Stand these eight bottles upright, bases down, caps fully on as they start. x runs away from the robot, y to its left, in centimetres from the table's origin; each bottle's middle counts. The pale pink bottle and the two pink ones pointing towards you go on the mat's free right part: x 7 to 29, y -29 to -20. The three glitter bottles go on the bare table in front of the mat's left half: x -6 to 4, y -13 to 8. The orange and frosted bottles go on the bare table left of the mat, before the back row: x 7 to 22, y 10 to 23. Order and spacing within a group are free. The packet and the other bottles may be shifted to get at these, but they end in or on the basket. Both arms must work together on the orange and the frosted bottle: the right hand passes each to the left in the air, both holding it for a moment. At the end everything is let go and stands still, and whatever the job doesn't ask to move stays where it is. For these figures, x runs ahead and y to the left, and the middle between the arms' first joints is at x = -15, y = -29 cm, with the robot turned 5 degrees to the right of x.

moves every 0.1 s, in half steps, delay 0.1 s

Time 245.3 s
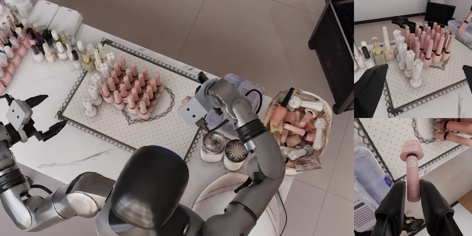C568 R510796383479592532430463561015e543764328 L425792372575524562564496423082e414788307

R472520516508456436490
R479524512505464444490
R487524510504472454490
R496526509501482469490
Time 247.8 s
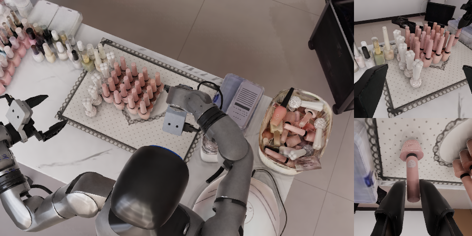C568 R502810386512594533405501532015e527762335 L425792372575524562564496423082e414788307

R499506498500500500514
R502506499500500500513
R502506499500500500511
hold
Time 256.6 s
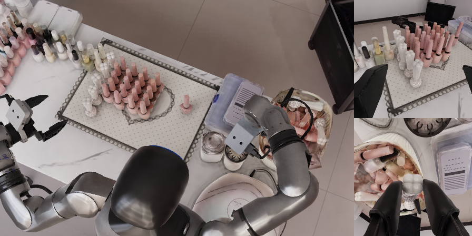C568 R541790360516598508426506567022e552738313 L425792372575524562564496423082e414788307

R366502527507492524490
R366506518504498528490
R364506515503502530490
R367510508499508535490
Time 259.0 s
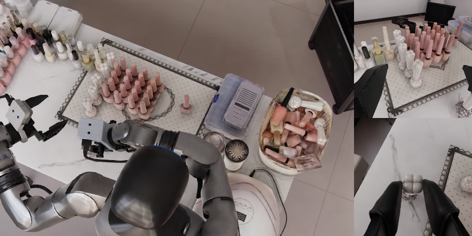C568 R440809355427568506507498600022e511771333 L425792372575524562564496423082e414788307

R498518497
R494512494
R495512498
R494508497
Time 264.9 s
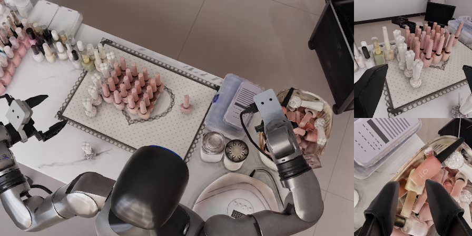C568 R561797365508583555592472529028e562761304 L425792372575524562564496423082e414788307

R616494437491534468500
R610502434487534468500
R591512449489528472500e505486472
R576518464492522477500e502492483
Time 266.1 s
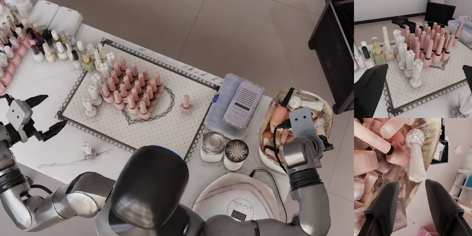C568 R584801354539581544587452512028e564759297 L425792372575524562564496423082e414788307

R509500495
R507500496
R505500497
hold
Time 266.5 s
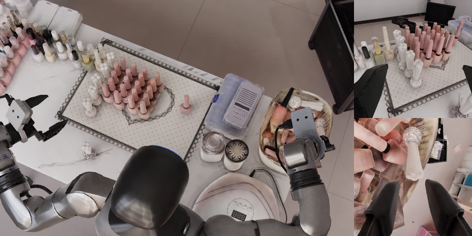C568 R585800354540580544586451511028e564759297 L425792372575524562564496423082e414788307

hold
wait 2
R501504502499498498500
R505508504498498497500
R510514510497494495500
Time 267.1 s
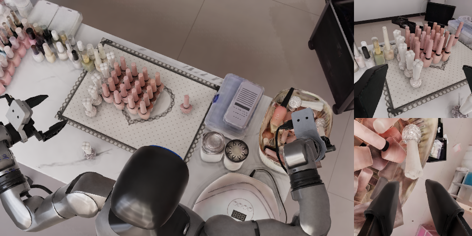C568 R586801354541580543586450511028e564759298 L425792372575524562564496423082e414788307

R511518515496492493500
R510518517498492492500
R510516517499492494500
R509514516500494496500
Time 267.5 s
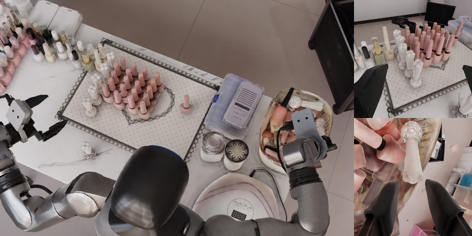C568 R588804355543580542583447516028e564760299 L425792372575524562564496423082e414788307

R508514514
R504512516
R505512513
R500506509
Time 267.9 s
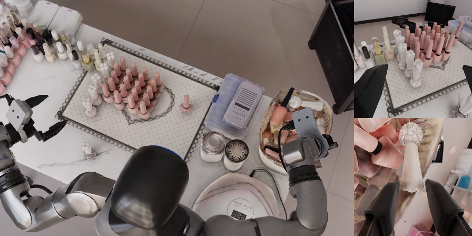C568 R589807357543580542583446517028e564761300 L425792372575524562564496423082e414788307

R498504505
R496502505501498502471
R496502505501498502471
R496502505501498502478
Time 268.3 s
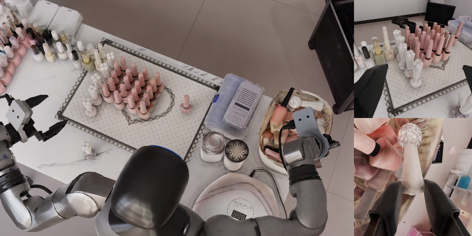C568 R590807357543580542583446517023e564762300 L425792372575524562564496423082e414788307

R496502505501498502478
R496502505501498502478
R496502505
R495502503
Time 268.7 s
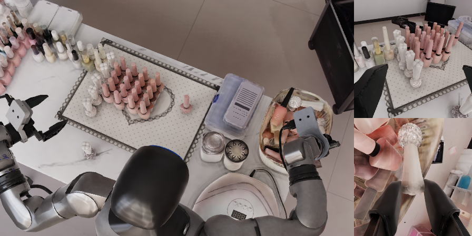C568 R590807357543580543583446517023e564761300 L425792372575524562564496423082e414788307

R497494502
R497486502
R498476501
R502468499
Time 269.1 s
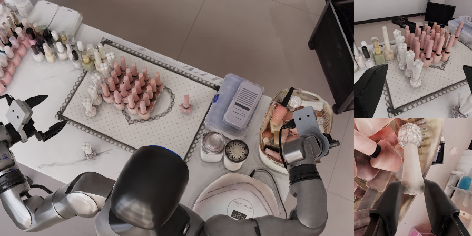C568 R589806358541580543583448518023e564761301 L425792372575524562564496423082e414788307

R507458496500502496490
R509450495503502494490
R508454493503502494490
R508462493503502496490
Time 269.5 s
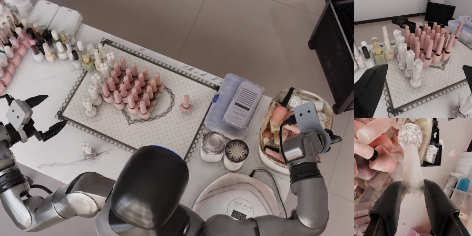C568 R589800358542579544583447518023e564758300 L425792372575524562564496423082e414788307

R505474497
R509482495
R509492495
R509490495
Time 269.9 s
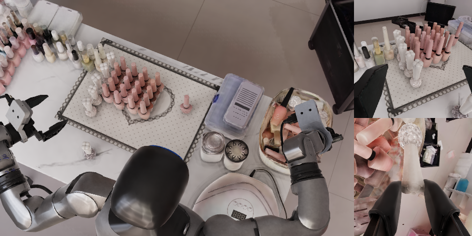C568 R588797358541579545583447518023e564757300 L425792372575524562564496423082e414788307

R510490497502504495490
R508490498
R506492499
R503494501
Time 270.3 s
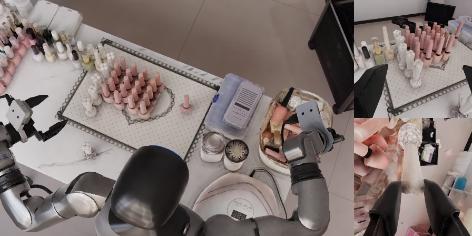C568 R589797358544578544582445517023e564757300 L425792372575524562564496423082e414788307

R500496500
hold
hold
hold
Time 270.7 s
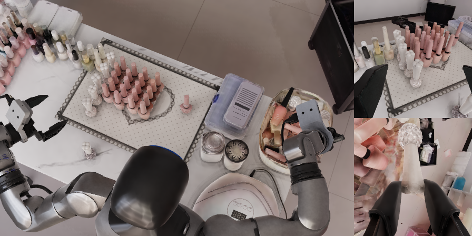C568 R589796358544578545582444516023e564756300 L425792372575524562564496423082e414788307

hold
R493498504501496502490
R486494508502490503490
R464484518502476503490
R448478525504464503490
R424472532503450498490
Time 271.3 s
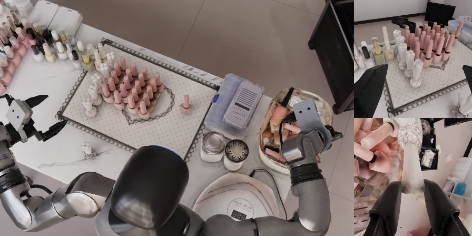C568 R586794360539578549581446522023e564755299 L425792372575524562564496423082e414788307

R409470535505442497490
R393474535503434494490
R390482532501430493490
R389490523498430488490
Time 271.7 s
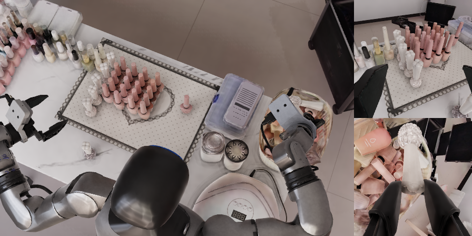C568 R568788366518575563565443550023e564752297 L425792372575524562564496423082e414788307

R387498520497430486490
R387508515497430483490
R386512514496428481490
R386514509497428479490
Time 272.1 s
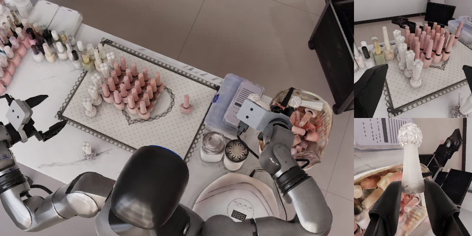C568 R551787369500575566539440570023e563751298 L425792372575524562564496423082e414788307

R388514506499428478490e495518532
R389518498501428477490e494520533
R391516497504428475490
R390512496510428474490
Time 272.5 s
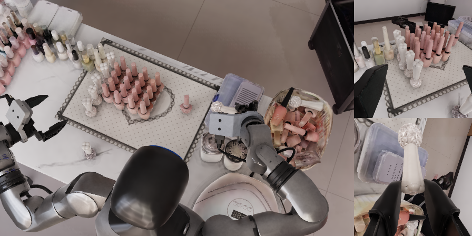C568 R532790370481577561499437578023e562753304 L425792372575524562564496423082e414788307

R392518492509428472490
R395518488512428473490
R395518485512428473490
R399520479516428471490
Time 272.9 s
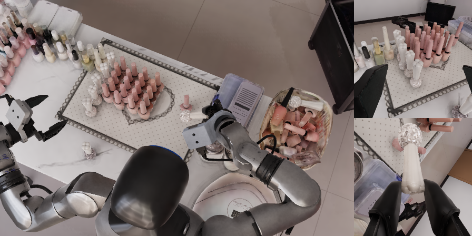C568 R510791369466576555452435560023e558754312 L425792372575524562564496423082e414788307

R400520478518428471490
R405520478521430472490e468516545
R404518476523430471490e463516548
R408516476525430472490
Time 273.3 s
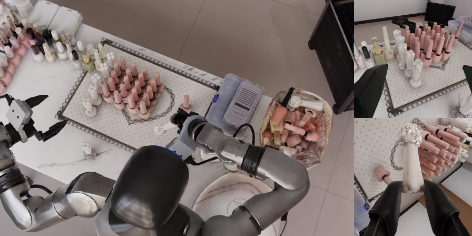C568 R492794364455576547423441524023e553755320 L425792372575524562564496423082e414788307

R413514476528430473490
R416518474528432473490
R414520470531430473490
R419522470531432473490
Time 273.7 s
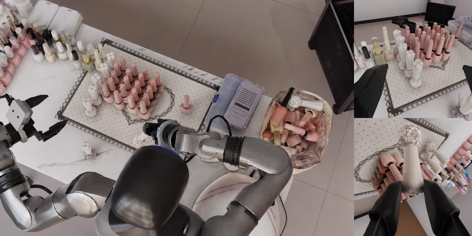C568 R475795359448575540415453478023e543755328 L425792372575524562564496423082e414788307

R423524473533434472490
R423526470533434472490
R428528474535436473490e429500524
R438528475530444476490e435504518
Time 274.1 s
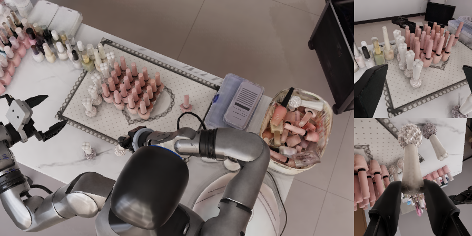C568 R461799353444576533428475436023e531753333 L425792372575524562564496423082e414788307

R445528480528452480490
R455526486522462483490
R467532491519470485490
R482534496509480488490
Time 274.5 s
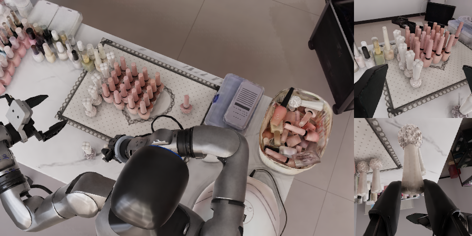C568 R452803350443577530444491417023e522753335 L425792372575524562564496423082e414788307

R489538497504488491490
R496536500501496493490
R498534501
R500528500
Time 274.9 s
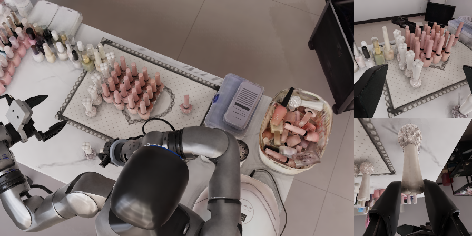C568 R450809349446579528451497413023e518755336 L425792372575524562564496423082e414788307

R500524500
R499520498
R499520498
R499514498
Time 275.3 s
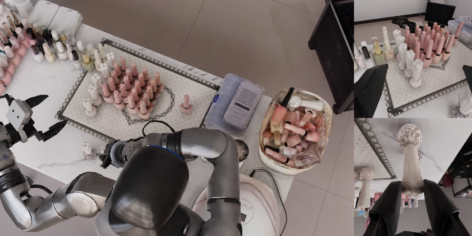C568 R450812349446579528450497413023e517757336 L425792372575524562564496423082e414788307

R499510498
R498506497
R498506497
R498506497
R498506497
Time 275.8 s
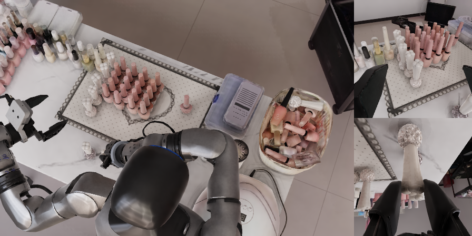C568 R450812349445579528450497413023e517757336 L425792372575524562564496423082e414788307

R501506497
R503506496
R503506496
R503506496
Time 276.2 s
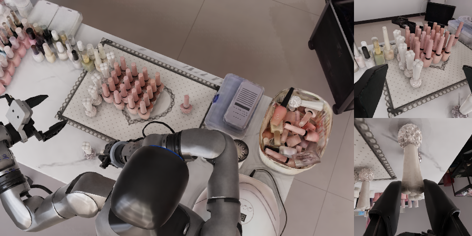C568 R450812349445578528450496413023e517758336 L425792372575524562564496423082e414788307

R503504496
R503504496
R503504496
R502502499
R500500500500500500490
R500500500500500500515
R500500500500500500515
R500498500500500500512
R491488505503502505500
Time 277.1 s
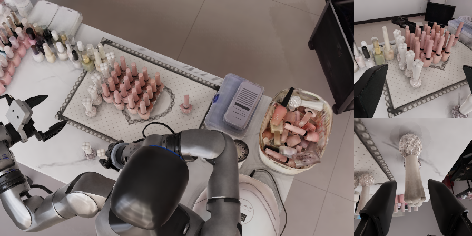C568 R451814349447580527451497413035e517758336 L425792372575524562564496423082e414788307

R491488505503502505500
R492488507503502505500
R496492505
R501486502
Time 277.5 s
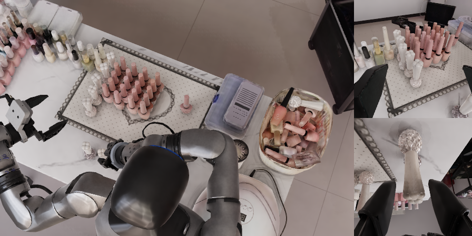C568 R450813349446579528450496414035e517757336 L425792372575524562564496423082e414788307

R506480499
R517462493498500501500
R523452485497498502500
R539438492489508509500
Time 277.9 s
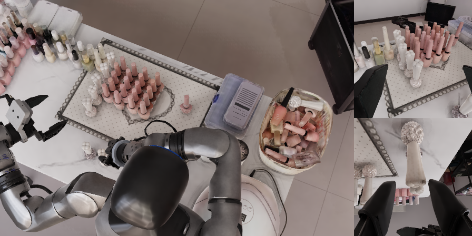C568 R453807350445578530449496414035e522755335 L425792372575524562564496423082e414788307

R547434499482518517500
R565450514479536516500
R579470527482548513500
R591488536482558508500
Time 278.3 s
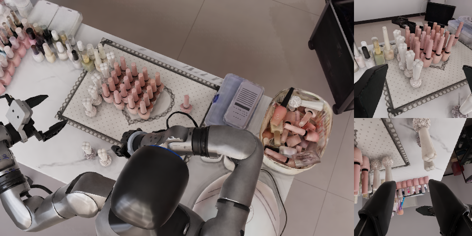C568 R462798353444576533437486424035e532751333 L425792372575524562564496423082e414788307

R594494541482562505500
R593498539484562504500
R596500540486564503500e552518471
R600502538486566503500e547520469
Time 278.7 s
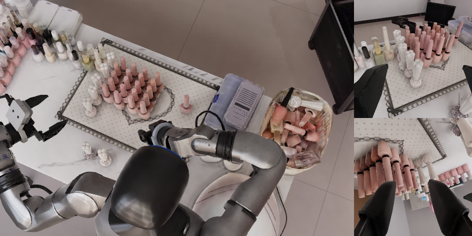C568 R480797361457578545414478455035e543751328 L425792372575524562564496423082e414788307

R599498536487566505500
R599496534487566505500
R598500532487566505500
R602500530488568507500
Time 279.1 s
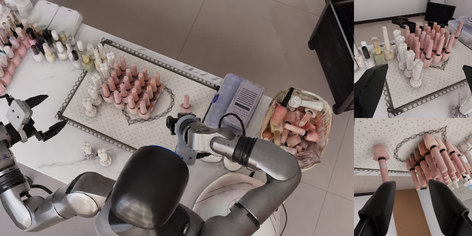C568 R500797368478581554403474499035e551754322 L425792372575524562564496423082e414788307

R604500526489570509500
R607498527490572510500
R605498523490572510500
R606496521492572514500e517516481
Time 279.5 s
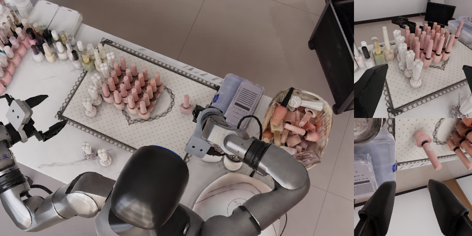C568 R516797373495584554411471536035e555754318 L425792372575524562564496423082e414788307

R609496519494574515500e515518482
R611492518498574517500
R608488517500574516500
R610492512501574518500
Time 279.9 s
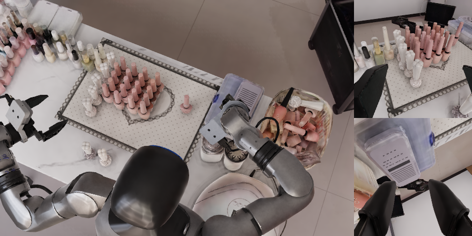C568 R537797376513586549442466574035e557757315 L425792372575524562564496423082e414788307

R609494510504574519500
R612498508508574518500
R611500506511574519500
R604504506513568515500
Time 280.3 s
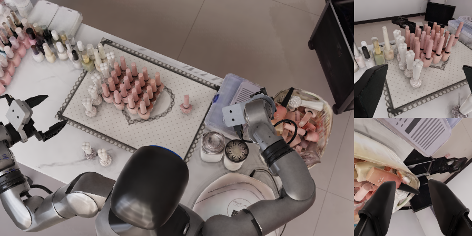C568 R554797378523587544477461589035e558758314 L425792372575524562564496423082e414788307

R596506508514562513500
R573518512513546507500
R557524516511534503500
R536524514509520500500
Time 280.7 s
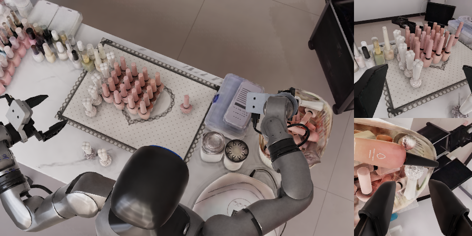C568 R569800380532586540512454588035e557761315 L425792372575524562564496423082e414788307

R523518512506510499500
R513508507503504498500
R506502506
hold
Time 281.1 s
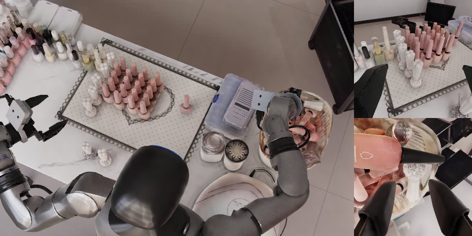C568 R572803381534585541517452586035e556763316 L425792372575524562564496423082e414788307

hold
hold
hold
R500502504
R503506505
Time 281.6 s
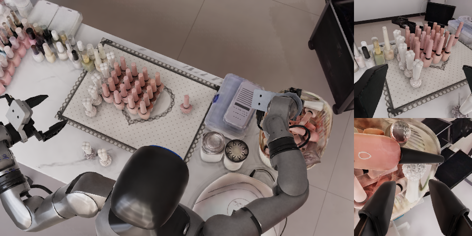C568 R572803381534585541516452586035e556763317 L425792372575524562564496423082e414788307

R508514509501502502500
R511522512
R511524512
R514520508501502502500
